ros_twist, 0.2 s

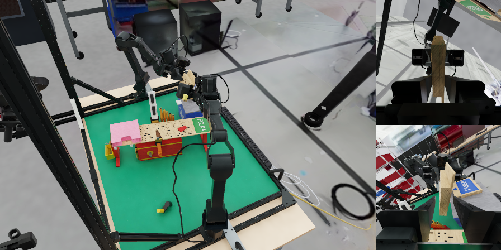R 135 50 302, 0 94 -34, 89 -15 -43, 35. L 147 157 283, -7 -98 20, 88 -16 -45, 20. Camera -272 -810 1052, 29 64 -71, 91 -41 0

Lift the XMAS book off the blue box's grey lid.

right_twist: {linear: {x: 0.000, y: 0.056, z: -0.017}, angular: {x: 0.00, y: 0.00, z: 0.00}}
right_gripper: {position: 0.032}
left_twist: {linear: {x: 0.000, y: -0.001, z: 0.002}, angular: {x: 0.00, y: 0.00, z: 0.00}}
left_gripper: {position: 0.000}
